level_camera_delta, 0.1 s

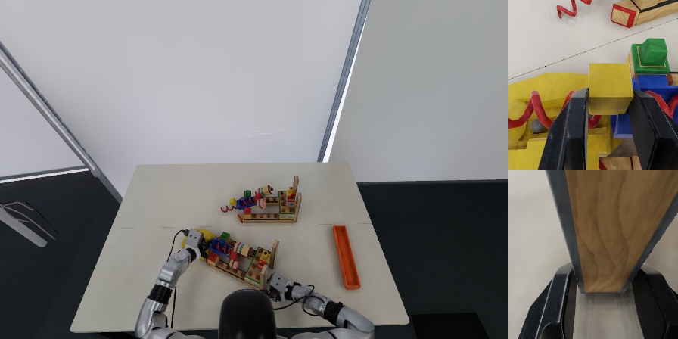R 39 990 306, -78 51 36, 42 -1 91, 31. L -185 909 454, 38 53 76, 90 -4 -43, 24. Camera 1015, 0 74 67, 100 0 0

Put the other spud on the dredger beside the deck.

R494499502500500501488 L494500503500500501485
